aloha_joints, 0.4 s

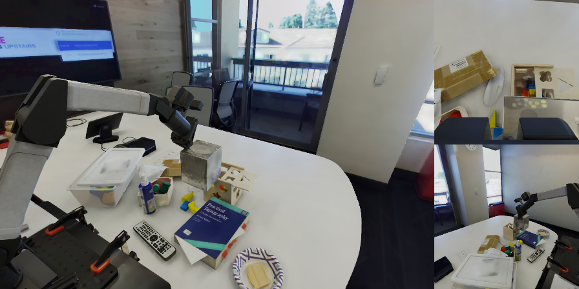R joints -14 123 106 -29 -12 -11, 544 -107 295, 71 4 -70, 3 -100 -2, 4. Camera -14 -529 654, 79 43 -44, 48 -88 0
[-0.243, 2.151, 1.852, -0.500, -0.209, -0.186, 0.05]

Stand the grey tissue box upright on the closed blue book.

[-0.337, 2.141, 1.690, -0.365, -0.229, -0.224, 0.00]
